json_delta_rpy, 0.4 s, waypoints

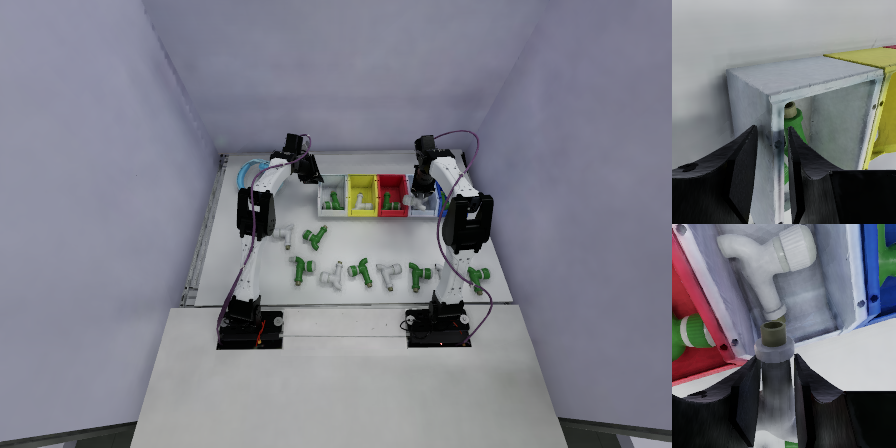R 442 -299 119, 34 -20 -92, -28 -95 11, 24. L 550 93 79, 45 -49 -75, -2 -84 54, 22. Camera -197 32 965, 52 -1 -86, -1 -100 0

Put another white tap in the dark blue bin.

{"right": {"position": {"x": 65.6, "y": -148.3, "z": 11.9}, "rotation": {"roll": -2.0, "pitch": 0.5, "yaw": 8.7}, "grip": 0.10}, "left": {"position": {"x": 0.8, "y": 2.3, "z": -2.0}, "rotation": {"roll": 0.4, "pitch": -0.3, "yaw": -0.3}, "grip": 0.03}}
